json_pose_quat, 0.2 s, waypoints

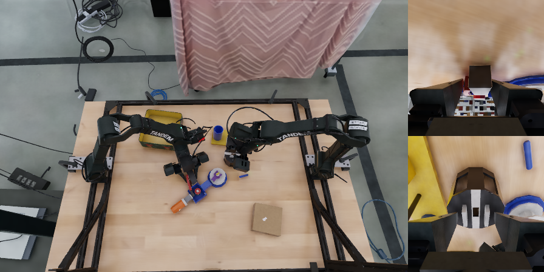R 74 -108 70, 6 37 -93, -99 16 1, 49. L -14 79 15, -68 -25 -69, 34 -94 0, 40. Camera -299 27 1019, 43 -1 -90, -2 -100 0
{"right": {"position": [0.074, -0.108, 0.070], "rotation": [0.145, -0.635, 0.748, 0.127], "gripper": 0.049}, "left": {"position": [-0.014, 0.079, 0.015], "rotation": [0.069, 0.904, 0.160, -0.390], "gripper": 0.040}}

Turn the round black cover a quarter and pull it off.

{"right": {"position": [0.074, -0.108, 0.080], "rotation": [0.145, -0.633, 0.750, 0.128], "gripper": 0.050}, "left": {"position": [-0.014, 0.078, 0.014], "rotation": [0.069, 0.905, 0.161, -0.387], "gripper": 0.000}}
